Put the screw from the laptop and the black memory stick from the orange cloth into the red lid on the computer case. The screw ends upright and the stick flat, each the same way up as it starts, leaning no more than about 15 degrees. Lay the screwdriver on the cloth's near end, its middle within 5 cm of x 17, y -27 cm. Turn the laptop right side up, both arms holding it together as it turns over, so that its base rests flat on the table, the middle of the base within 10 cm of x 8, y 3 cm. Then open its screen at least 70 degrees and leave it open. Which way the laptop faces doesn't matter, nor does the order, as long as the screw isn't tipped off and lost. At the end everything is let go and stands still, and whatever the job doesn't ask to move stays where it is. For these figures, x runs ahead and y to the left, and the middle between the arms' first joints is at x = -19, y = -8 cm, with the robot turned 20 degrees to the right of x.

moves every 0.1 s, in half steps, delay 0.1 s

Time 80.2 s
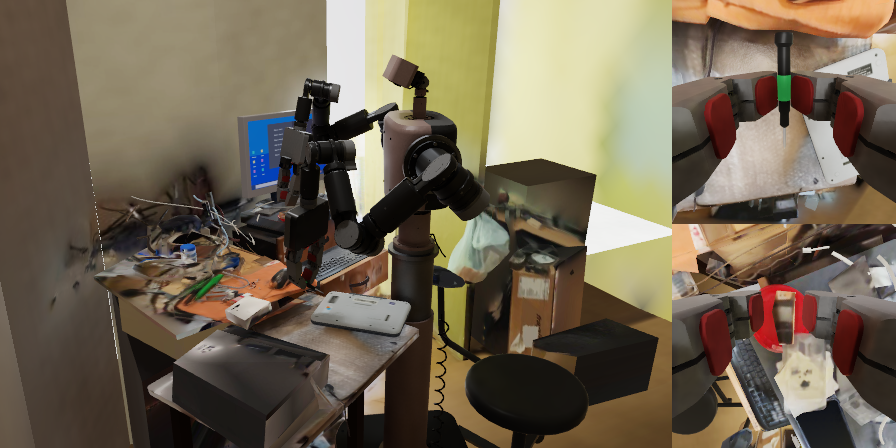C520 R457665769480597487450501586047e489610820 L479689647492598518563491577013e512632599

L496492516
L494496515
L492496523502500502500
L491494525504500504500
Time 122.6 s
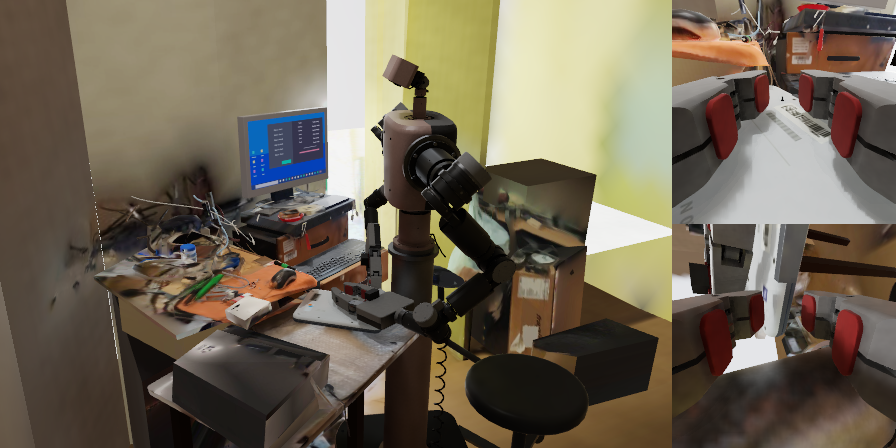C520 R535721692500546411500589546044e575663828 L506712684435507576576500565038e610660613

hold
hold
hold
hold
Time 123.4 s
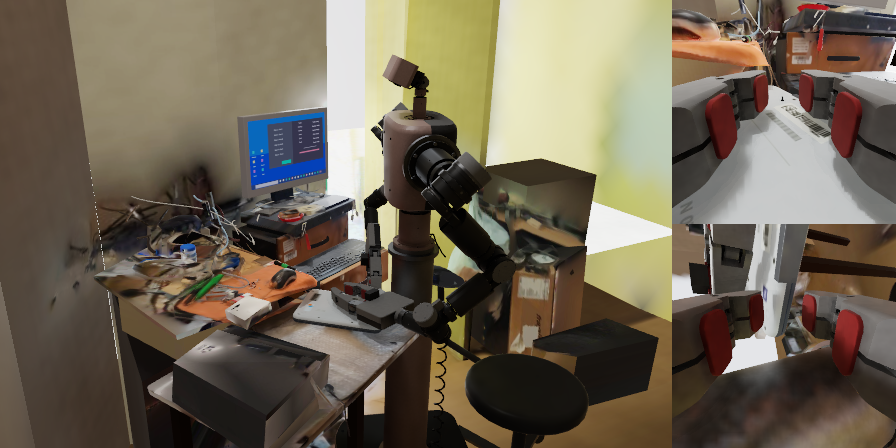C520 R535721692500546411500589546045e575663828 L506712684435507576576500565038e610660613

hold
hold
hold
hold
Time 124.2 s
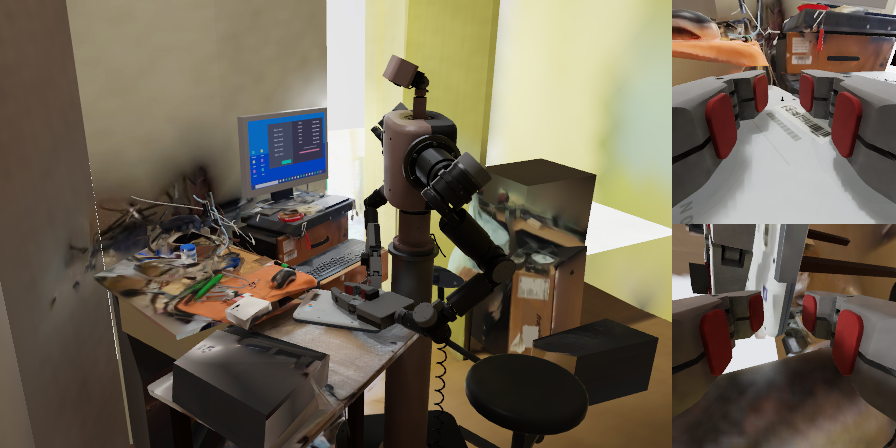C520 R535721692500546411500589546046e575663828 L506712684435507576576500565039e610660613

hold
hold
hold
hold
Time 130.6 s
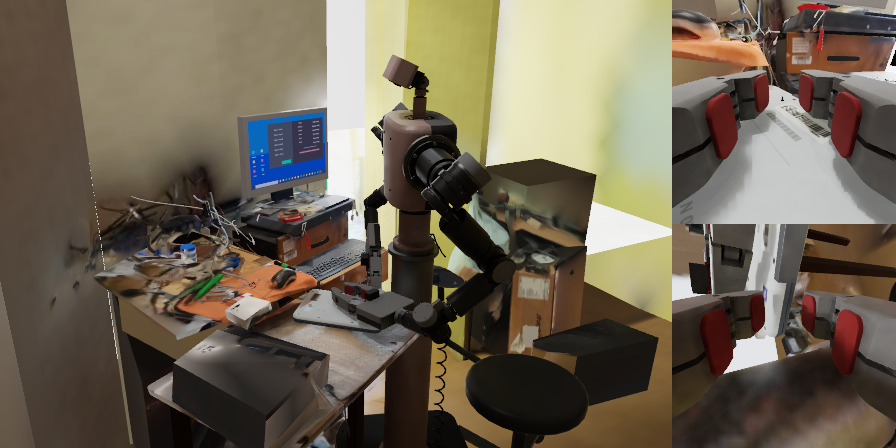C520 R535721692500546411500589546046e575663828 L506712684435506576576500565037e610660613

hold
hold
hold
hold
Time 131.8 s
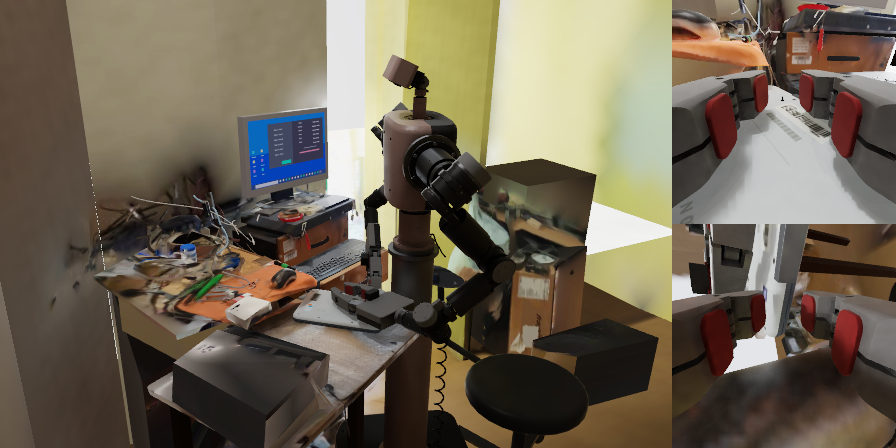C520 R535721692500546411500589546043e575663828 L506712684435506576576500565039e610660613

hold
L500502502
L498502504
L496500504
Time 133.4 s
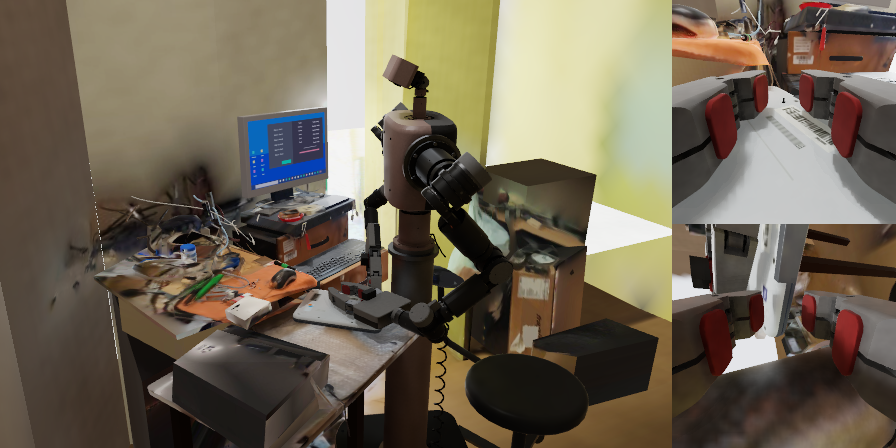C520 R535721692500546411500589546045e575663828 L504713686435506576576500565038e609661613

L497502506
L498502504
L498502504
L498502504
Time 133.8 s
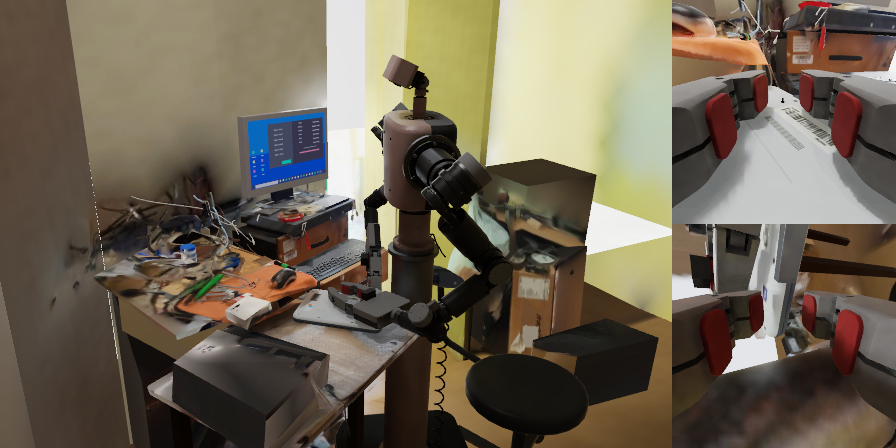C520 R535721692500546411500589546045e575663828 L503713687435506576576500565039e608661613

L496502504
L496502504
L498502504
L498502504
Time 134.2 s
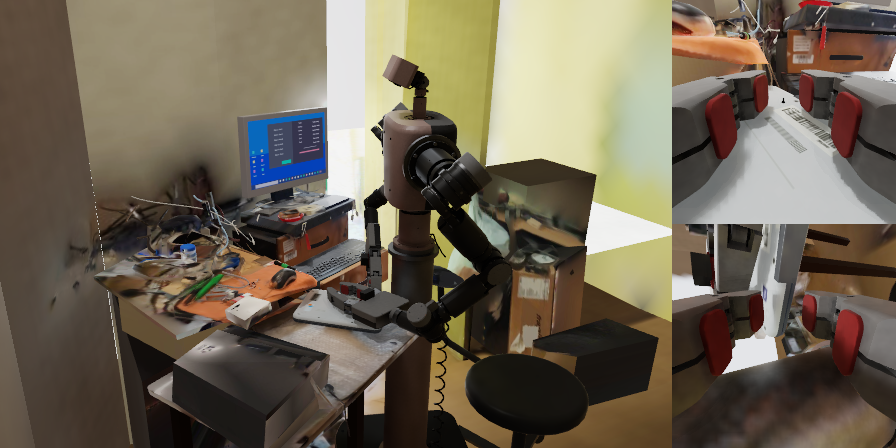C520 R535721692500546411500589546046e575663828 L503713688435506576576500565039e608662613

L498502504
L498502504
L498502504
L498502504
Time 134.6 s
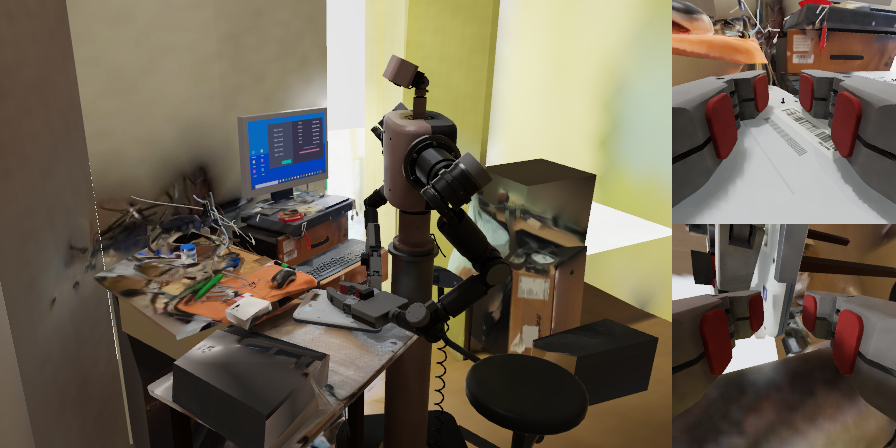C520 R535721692500546411500589546046e575663828 L502714688435506576576500565039e607662613

L498502504e497504490
L498502504e497504490
L498502504
L498502504
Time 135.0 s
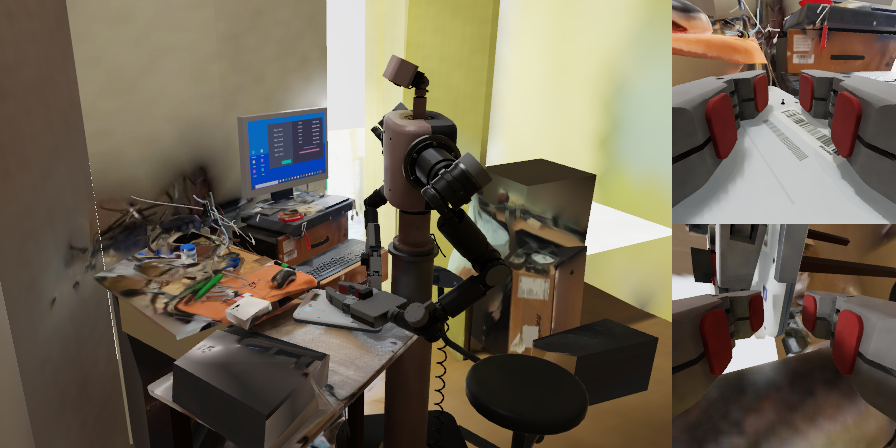C520 R535721692500546411500589546046e575663828 L501714689435506576576499565038e607662613

L498500504
L498502504
L498502504
L498502504
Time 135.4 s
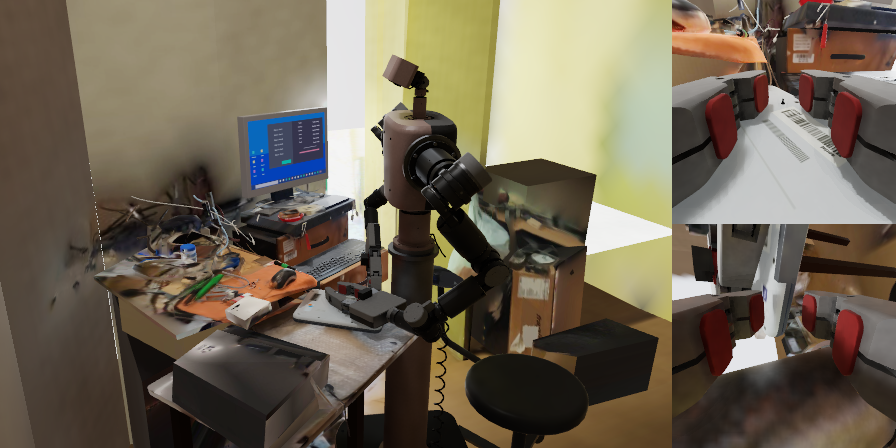C520 R535721692500546411500589546046e575663828 L501714690435506576576500565038e606662612

L498502504
L498502504
L498502504
L495502506
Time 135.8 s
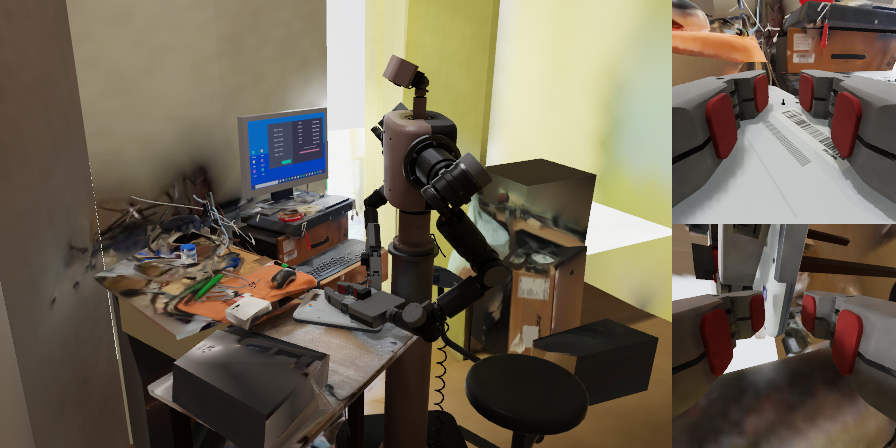C520 R535721692500546411500589546046e575663828 L500714690435506576576500565038e606663613

L498502504
L498502504
L498502504
L500500500
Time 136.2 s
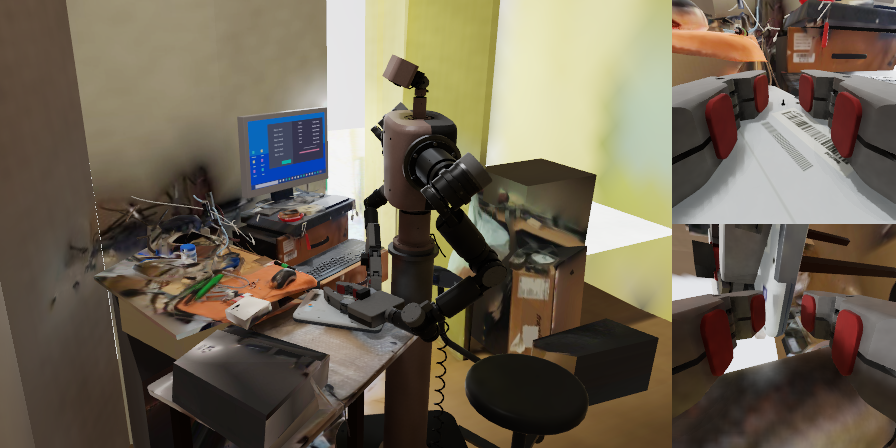C520 R535721692500546411500589546045e575663828 L500715691435506576576500565038e605663613

L500500500
hold
hold
hold
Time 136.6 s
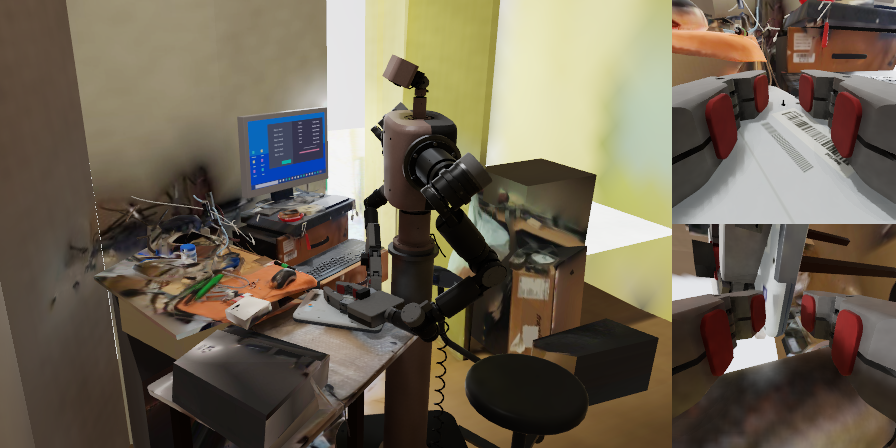C520 R535721692500546411500589546043e575663828 L499715691435506576576500565038e605663613

hold
hold
hold
hold
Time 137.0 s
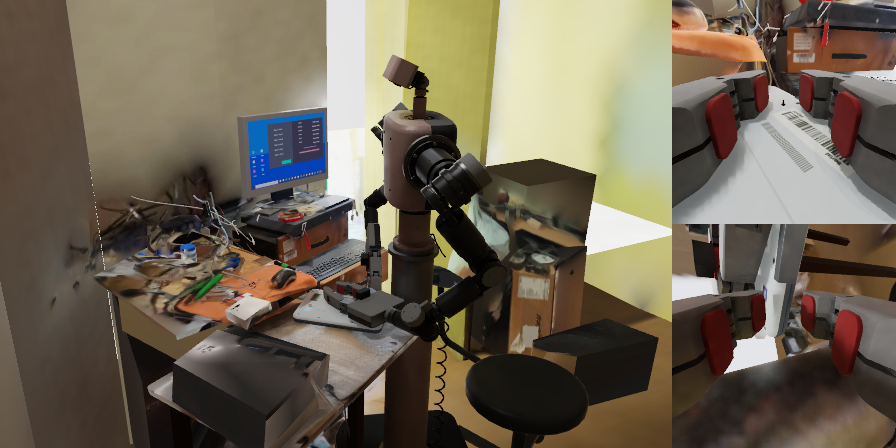C520 R535721692500546411500589546044e575663828 L499715691435506576576500565038e605663613

hold
hold
hold
hold
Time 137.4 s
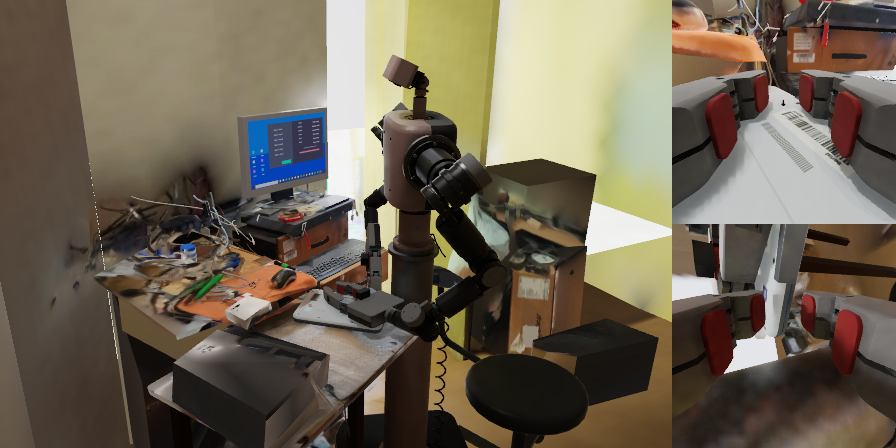C520 R535721692500546411500589546044e575663828 L499715691435506576576500565038e605663613

hold
hold
hold
hold
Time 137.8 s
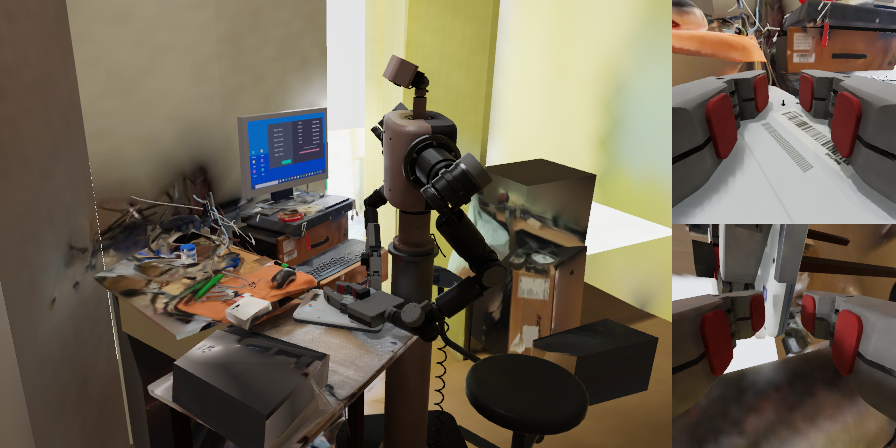C520 R535721692500546411500589546044e575663828 L499715691435506576576500565038e605663613

hold
hold
hold
hold
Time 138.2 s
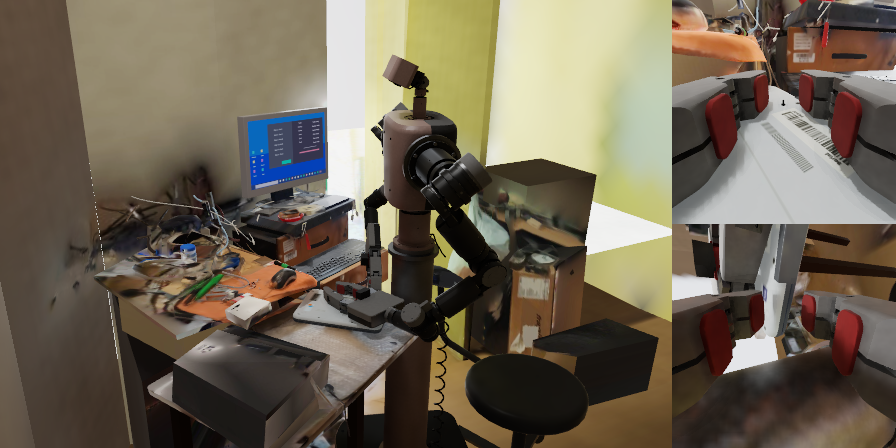C520 R535721692500546411500589546044e575663828 L499715691435506576576500565038e605663613

hold
hold
hold
hold
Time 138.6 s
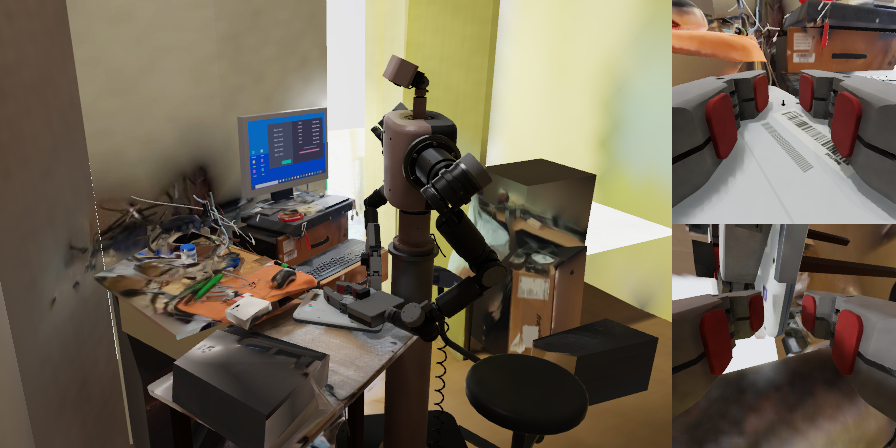C520 R535721692500546411500589546045e575663828 L499715691435506576576500565038e605663613

hold
hold
hold
hold
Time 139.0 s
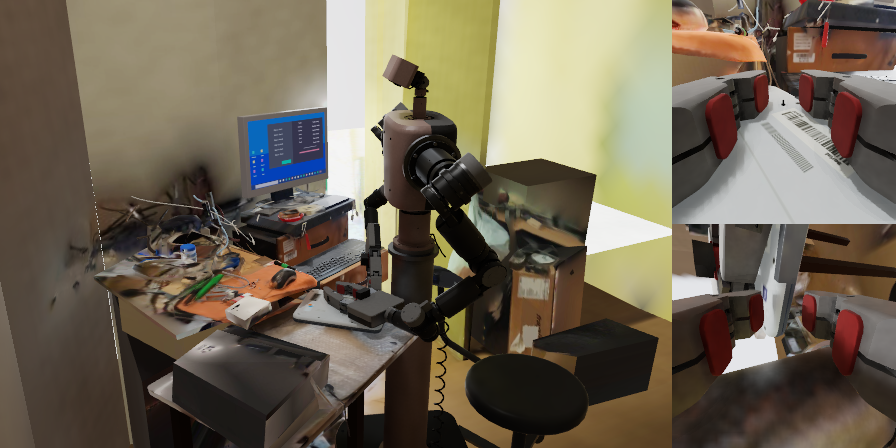C520 R535721692500546411500589546046e575663828 L499715691435506576576500565038e605663613

hold
hold
hold
hold
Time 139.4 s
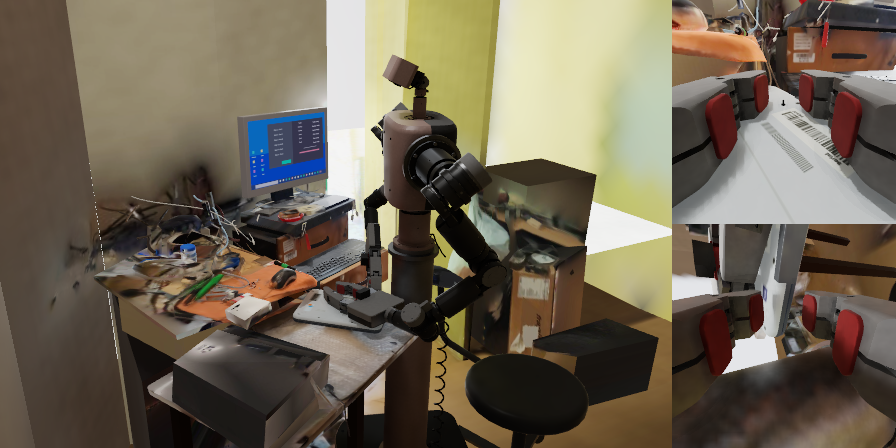C520 R535721692500546411500589546046e575663828 L499715691435506576576500565038e605663613

hold
hold
hold
hold
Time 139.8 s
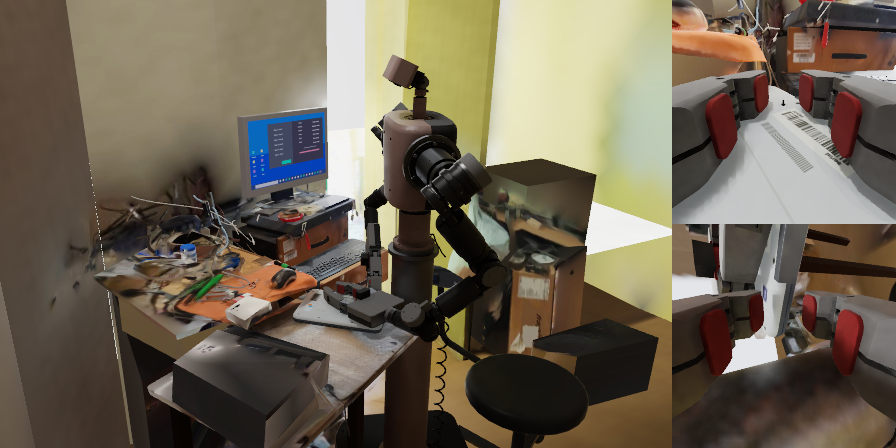C520 R535721692500546411500589546047e575663828 L499715691435506576576500565038e605663613

hold
hold
hold
hold
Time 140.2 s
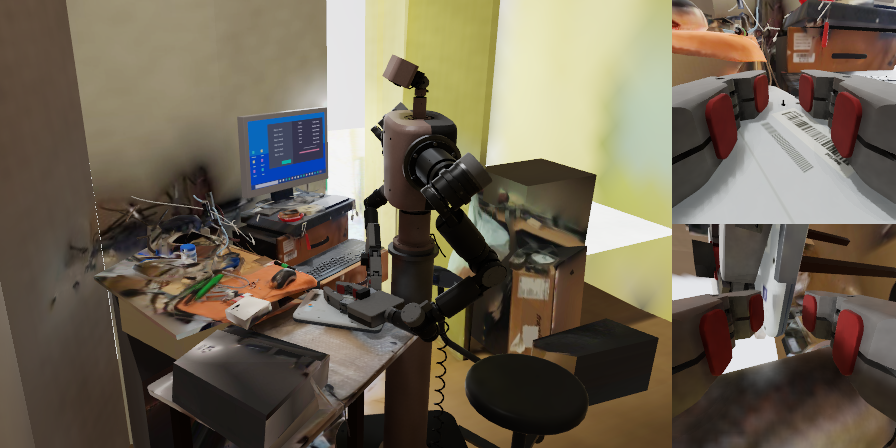C520 R535721692500546411500589546046e575663828 L499715691435506576576500565038e605663613

hold
hold
hold
hold
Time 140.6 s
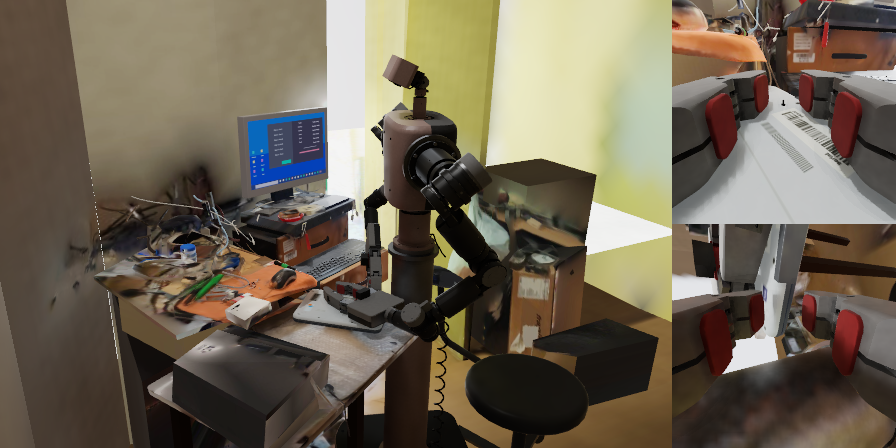C520 R535721692500546411500589546046e575663828 L499715691435506576576500565038e605663613

hold
hold
hold
hold
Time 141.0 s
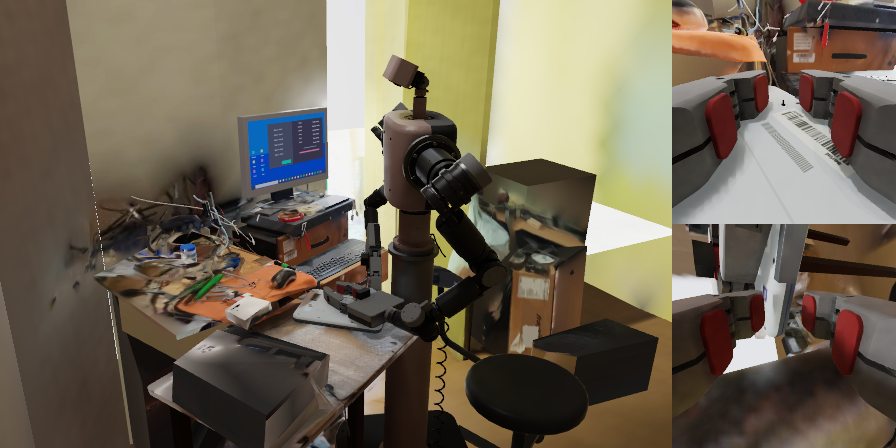C520 R535721692500546411500589546045e575663828 L499715691435506576576500565038e605663613

hold
hold
hold
hold
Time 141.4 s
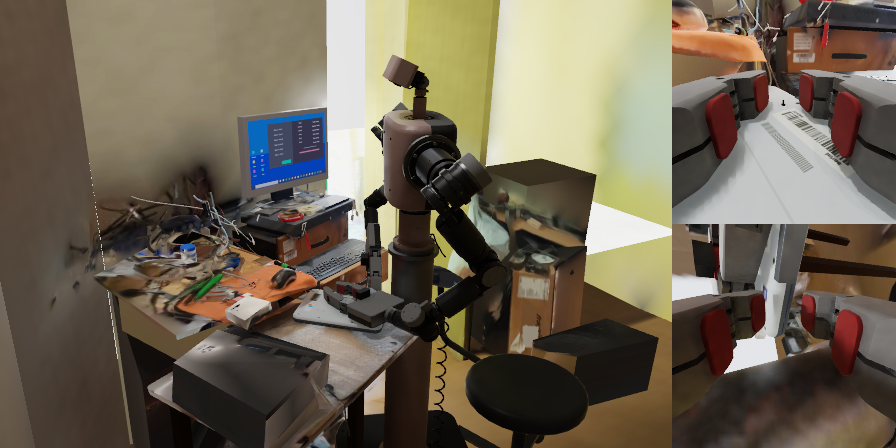C520 R535721692500546411500589546045e575663828 L499715691435506576576500565038e605663613

hold
hold
hold
hold
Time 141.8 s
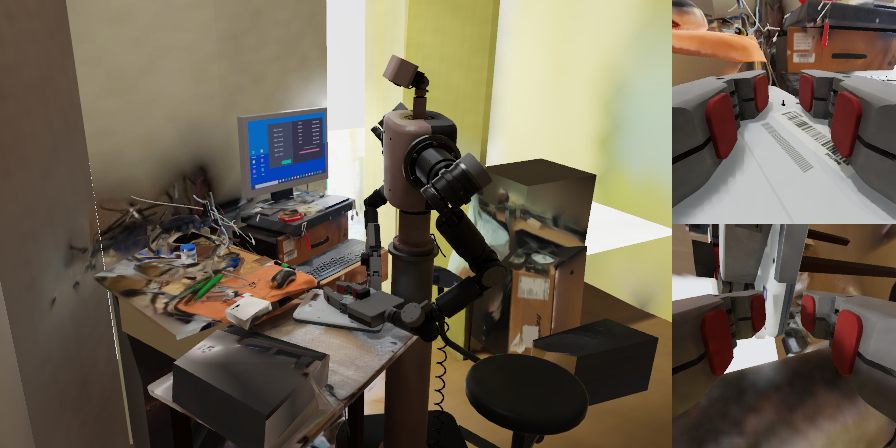C520 R535721692500546411500589546045e575663828 L499715691435506576576500565038e605663613

hold
hold
hold
hold
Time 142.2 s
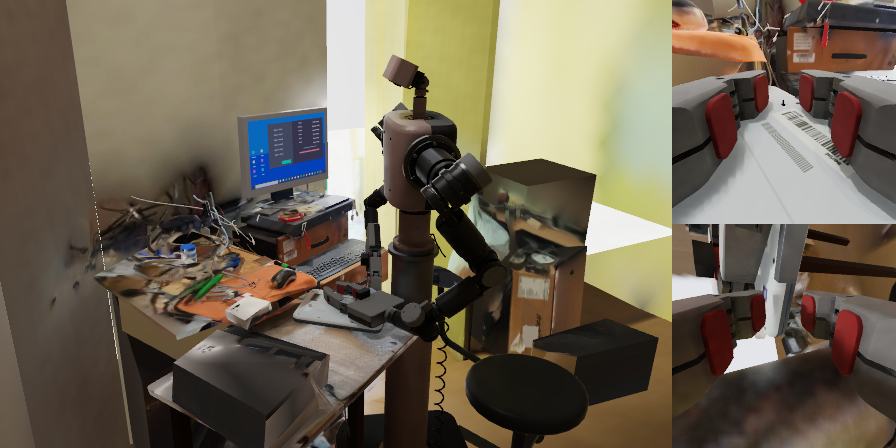C520 R535721692500546411500589546044e575663828 L499715691435506576576500565038e605663613

hold
hold
hold
hold
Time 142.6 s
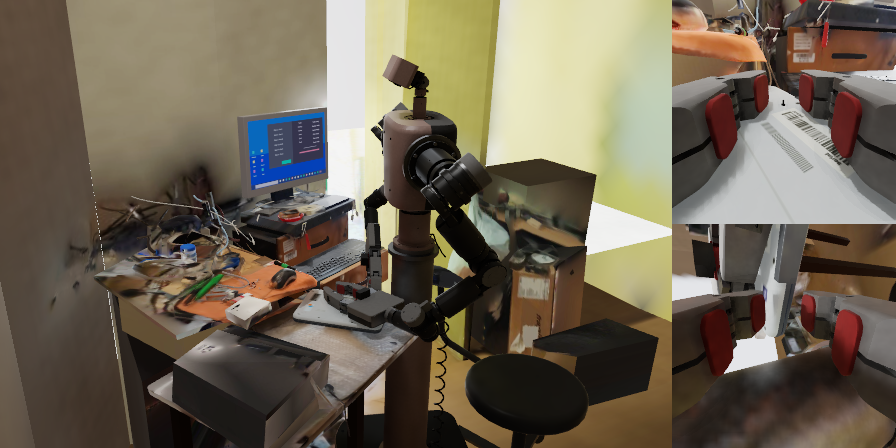C520 R535721692500546411500589546044e575663828 L499715691435506576576500565038e605663613

hold
hold
hold
hold
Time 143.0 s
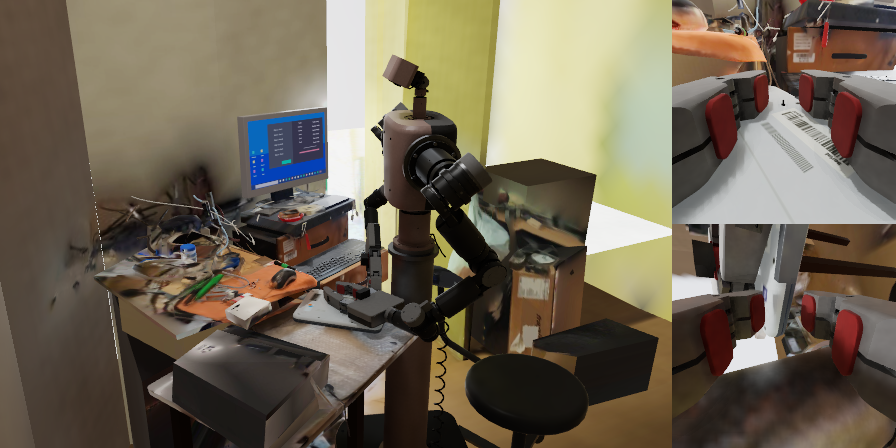C520 R535721692500546411500589546044e575663828 L499715691435506576576500565038e605663613

hold
hold
hold
hold
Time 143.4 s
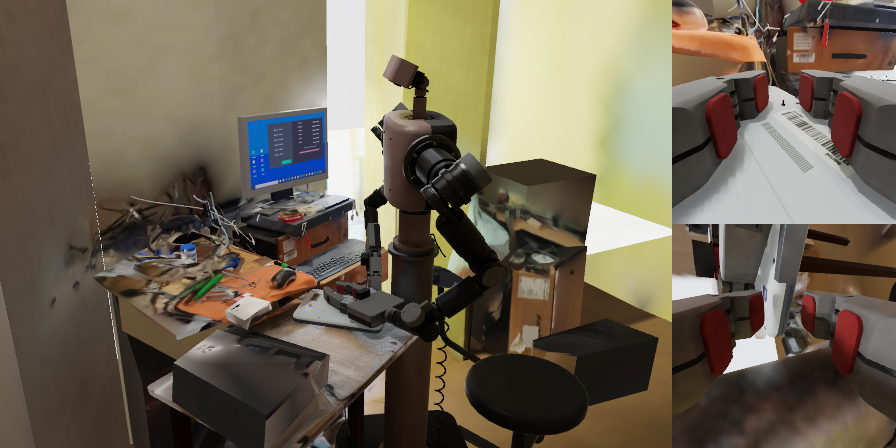C520 R535721692500546411500589546044e575663828 L499715691435506576576500565038e605663613

hold
hold
hold
hold
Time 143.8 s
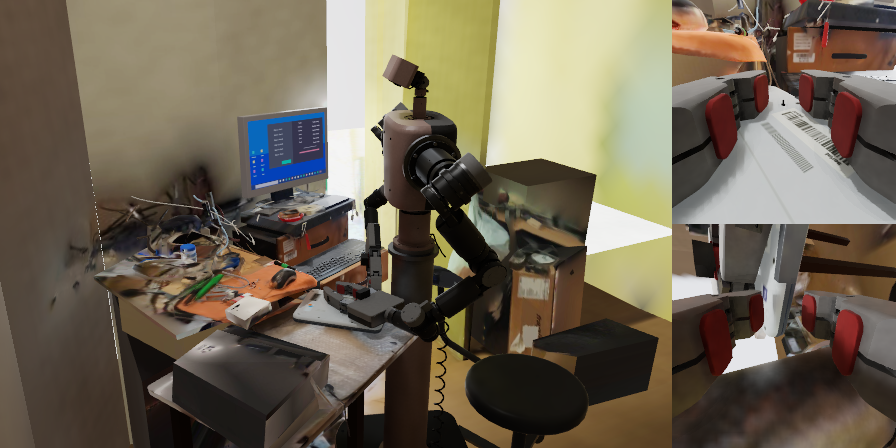C520 R535721692500546411500589546046e575663828 L499715691435506576576500565038e605663613

hold
hold
hold
hold
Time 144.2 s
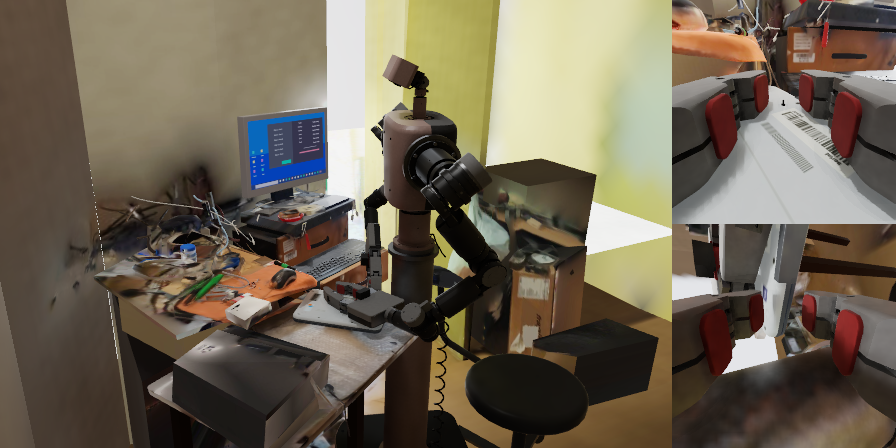C520 R535721692500546411500589546046e575663828 L499715691435506576576500565038e605663613

hold
hold
hold
hold
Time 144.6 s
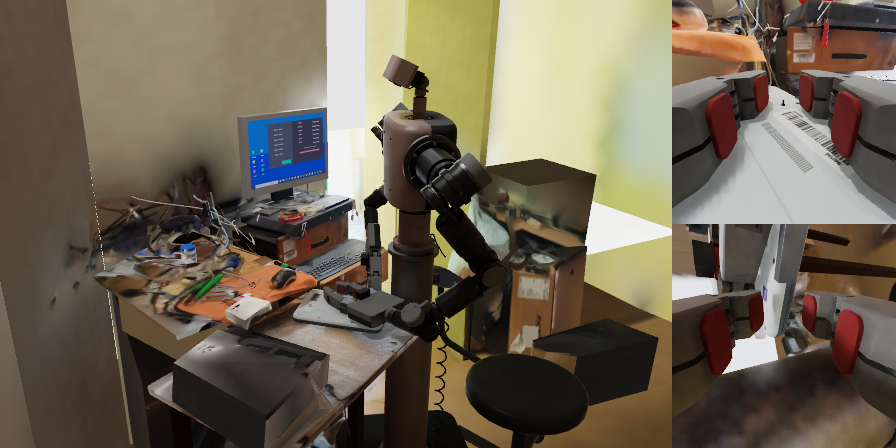C520 R535721692500546411500589546047e575663828 L499715691435506576576500565038e605663613

hold
L498500502
L498500504
hold
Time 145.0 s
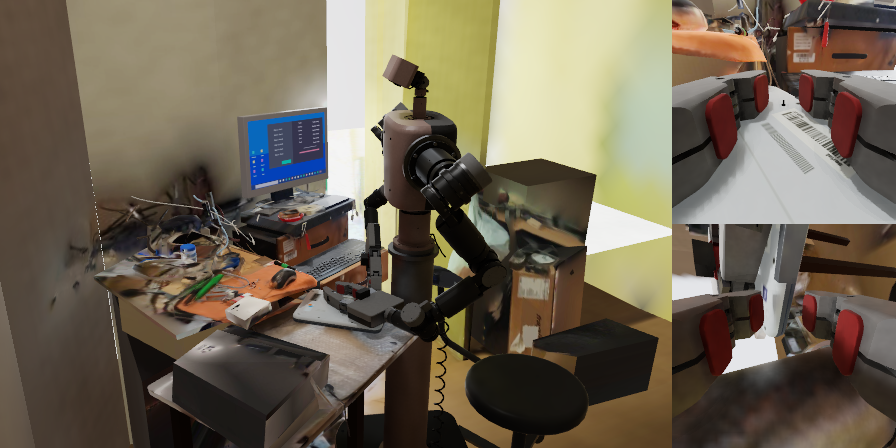C520 R535721692500546411500589546046e575663828 L499715691435506576576500565038e605663613

hold
hold
hold
hold
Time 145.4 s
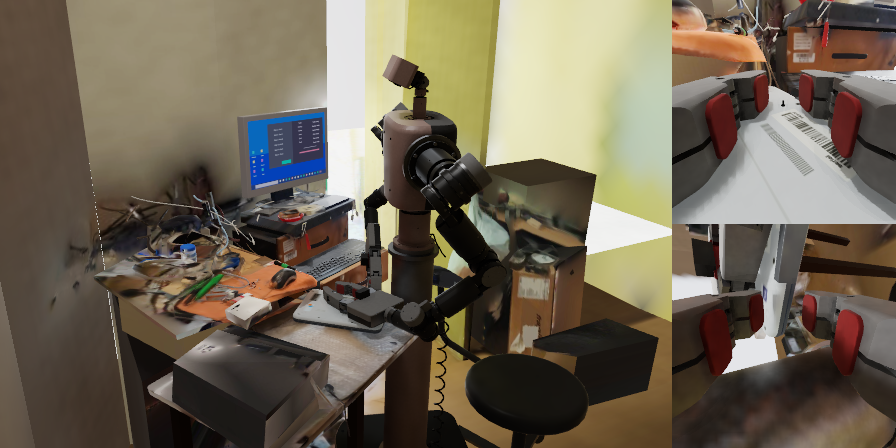C520 R535721692500546411500589546046e575663828 L499715692435506576576500565038e605663613

hold
hold
hold
hold
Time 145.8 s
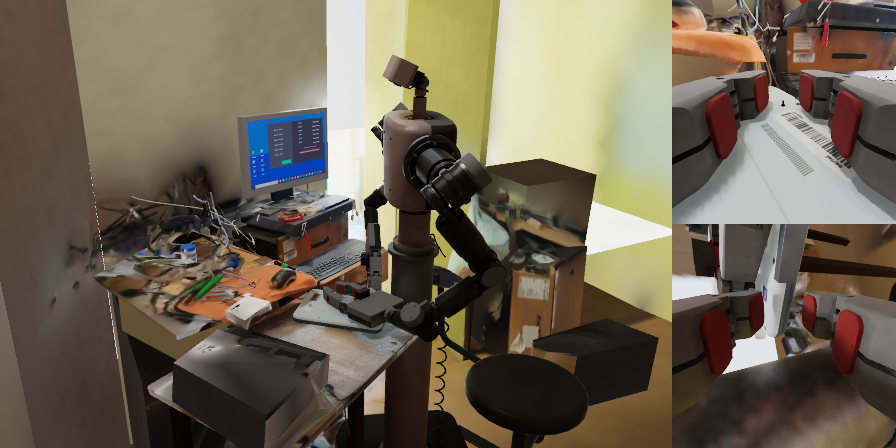C520 R535721692500546411500589546046e575663828 L499715692435506576576500565038e605663613

hold
hold
hold
hold
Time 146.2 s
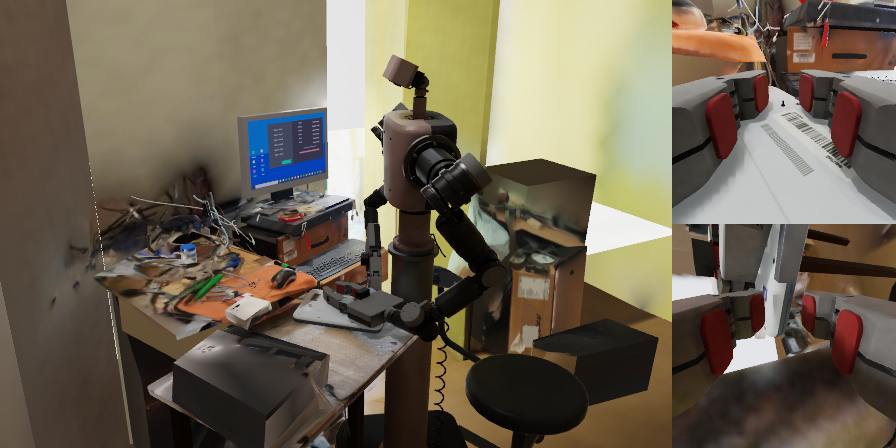C520 R535721692500546411500589546044e575663828 L499715692435506576576500565038e605663613

hold
hold
hold
hold
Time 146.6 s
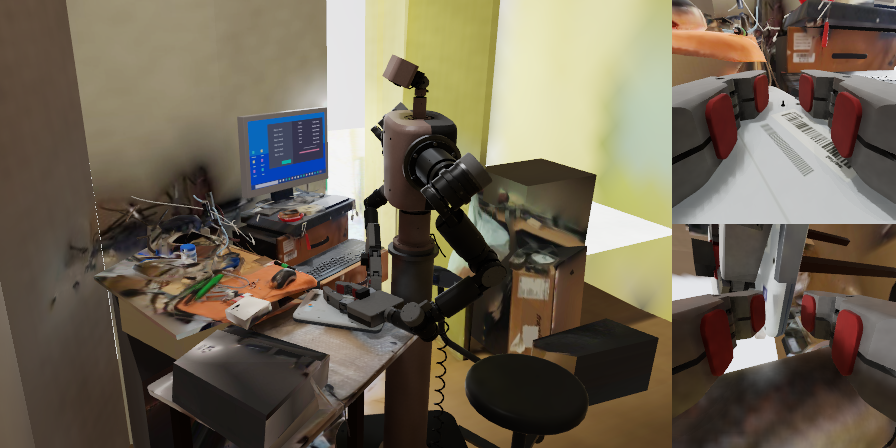C520 R535721692500546411500589546044e575663828 L499715692435506576576500565038e605663613

hold
hold
hold
hold
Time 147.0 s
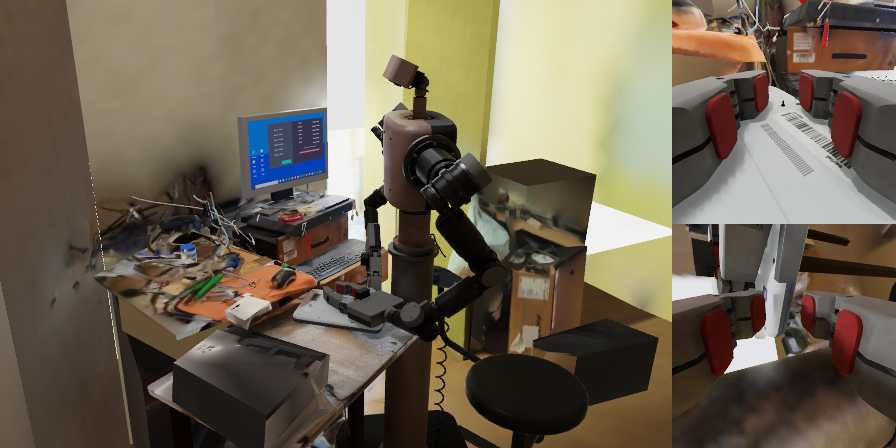C520 R535721692500546411500589546043e575663828 L499715692435506576576500565038e605663613

hold
hold
hold
hold
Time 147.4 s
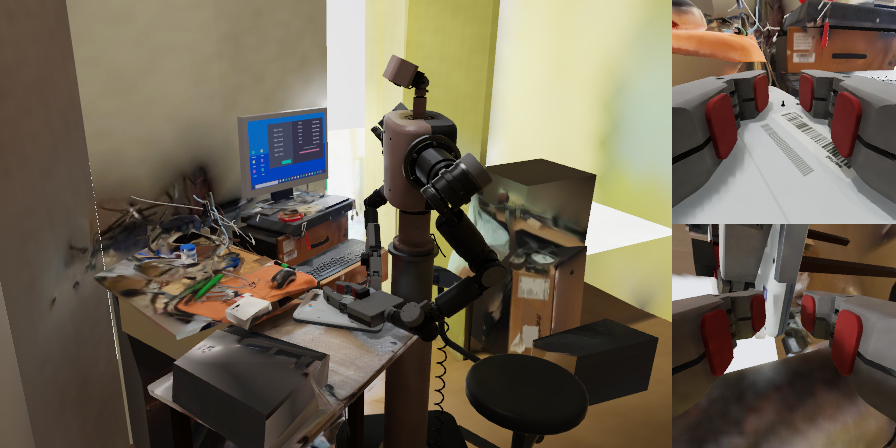C520 R535721692500546411500589546044e575663828 L499715692435506576576500565038e605663613

hold
hold
hold
hold
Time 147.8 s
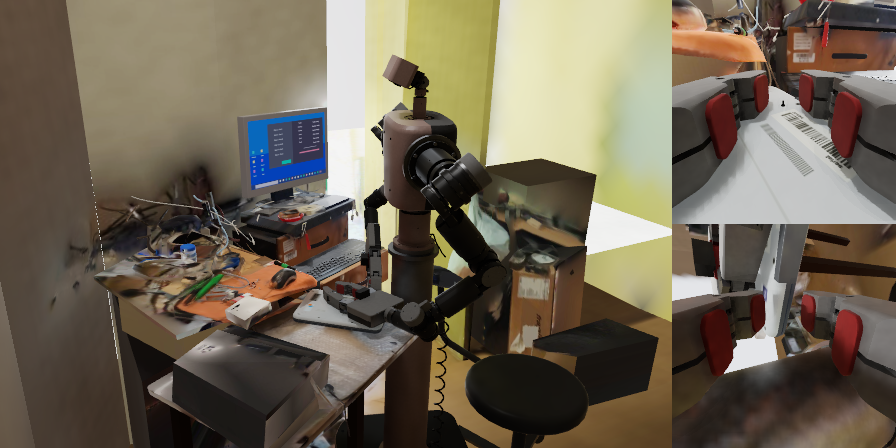C520 R535721692500546411500589546044e575663828 L499715692435506576576500565038e605663613

hold
hold
hold
hold
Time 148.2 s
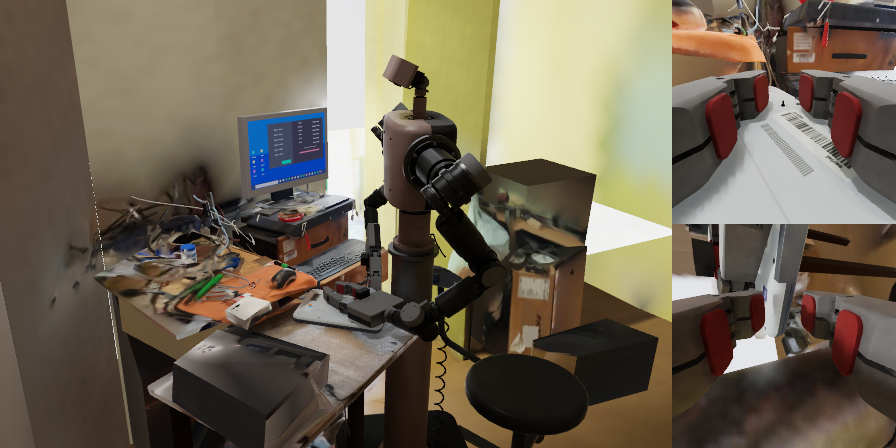C520 R535721692500546411500589546044e575663828 L499715692435506576576500565038e605663613

hold
hold
hold
L500502500
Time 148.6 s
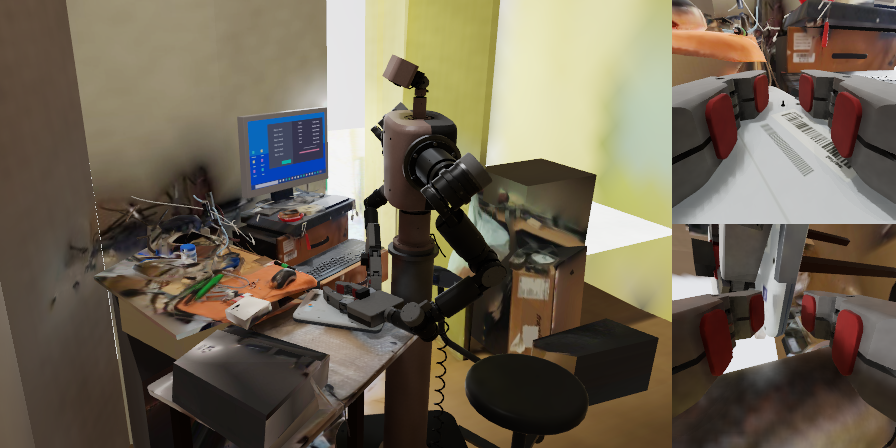C520 R535721692500546411500589546044e575663828 L499715692435506576576500565038e605663613

hold
hold
hold
hold
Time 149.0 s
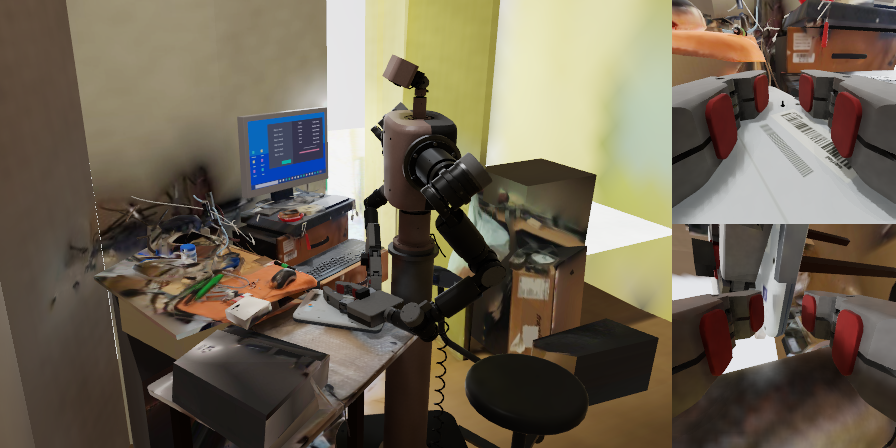C520 R535721692500546411500589546046e575663828 L499715692435506576576500565038e605663613

hold
hold
hold
hold
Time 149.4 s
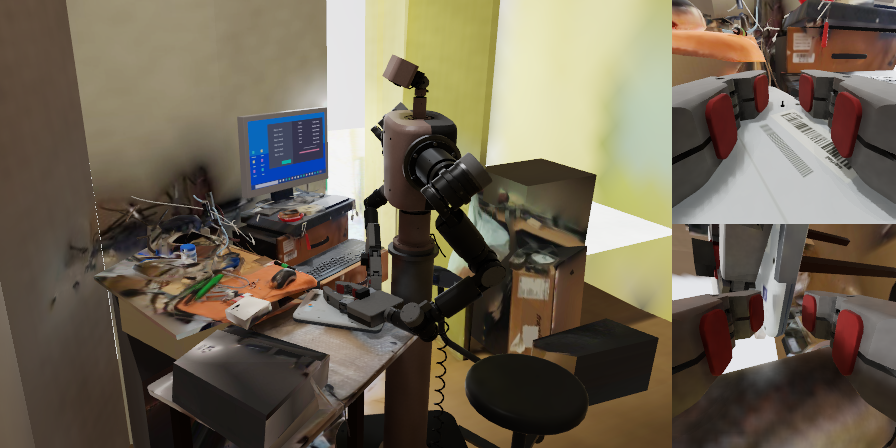C520 R535721692500546411500589546045e575663828 L499715692435506576576500565038e604663613

hold
hold
hold
hold
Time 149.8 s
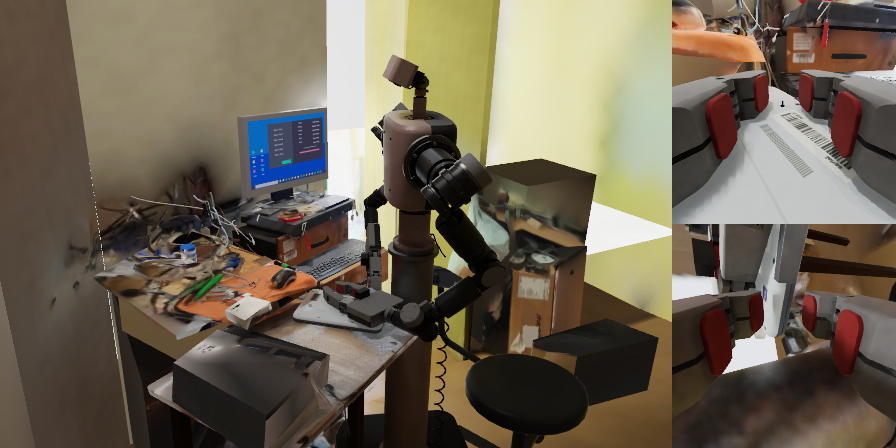C520 R535721692500546411500589546047e575663828 L499715692435506576576500565038e604663613

hold
hold
hold
hold
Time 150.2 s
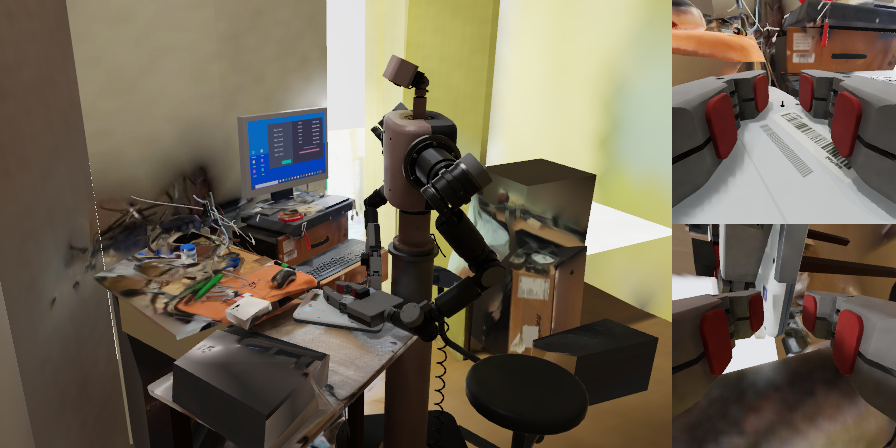C520 R535721692500546411500589546046e575663828 L499715692435506576576500565038e604663613

hold
hold
hold
hold
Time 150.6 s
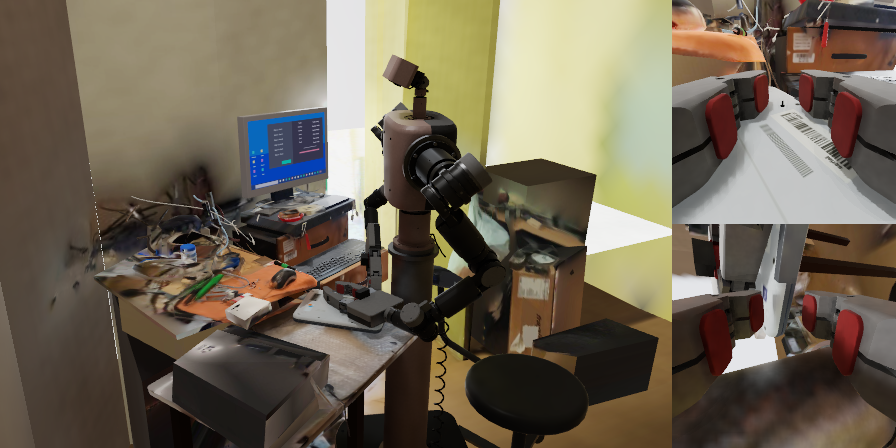C520 R535721692500546411500589546046e575663828 L499715692435506576576500565038e604663613

hold
hold
hold
hold
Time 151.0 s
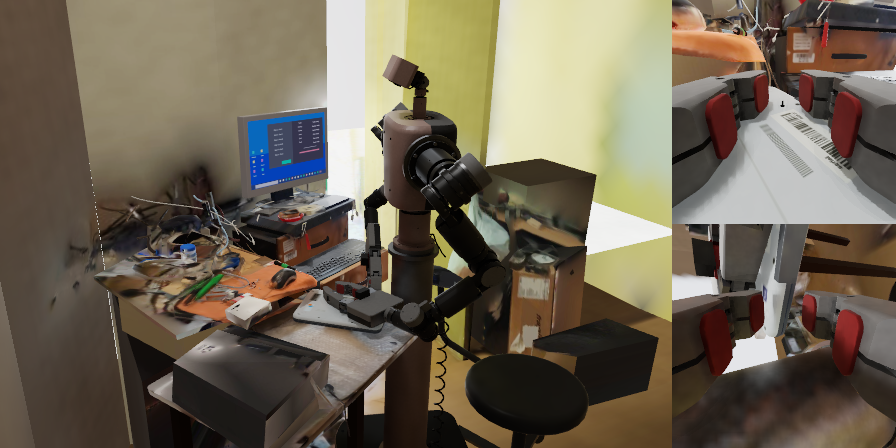C520 R535721692500546411500589546046e575663828 L499715692435506576576500565038e604663613

hold
hold
hold
hold
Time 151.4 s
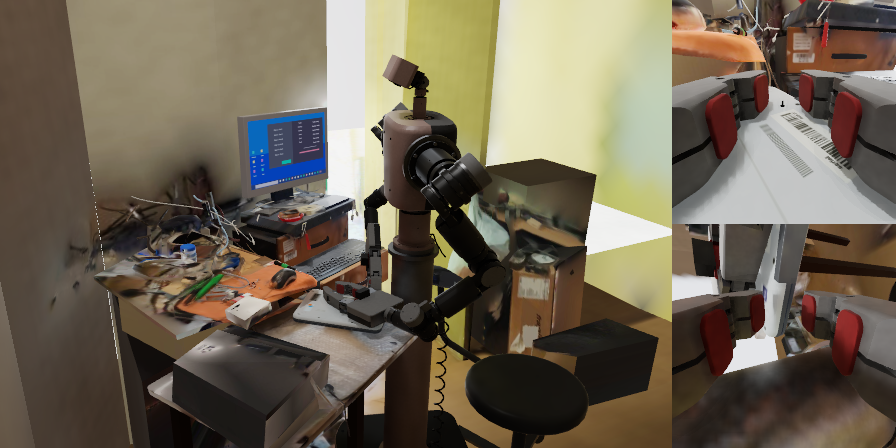C520 R535721692500546411500589546045e575663828 L499715692435506576576500565038e604663613

hold
hold
hold
hold
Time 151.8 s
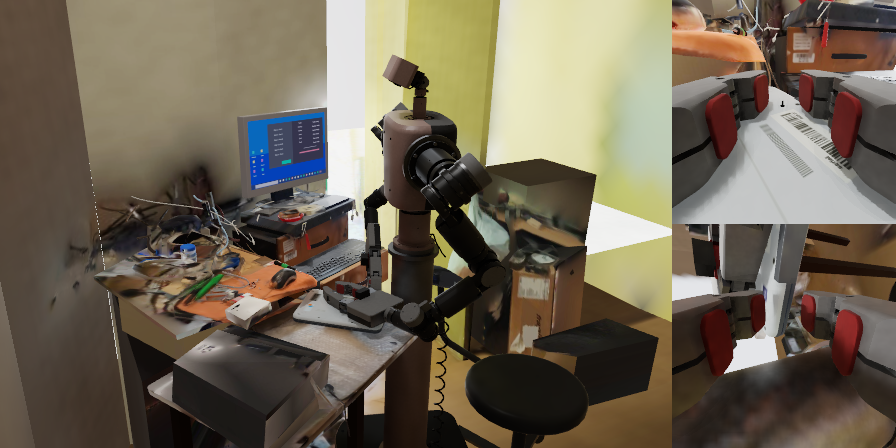C520 R535721692500546411500589546045e575663828 L499715692435506576576500565038e604663613

hold
hold
hold
hold
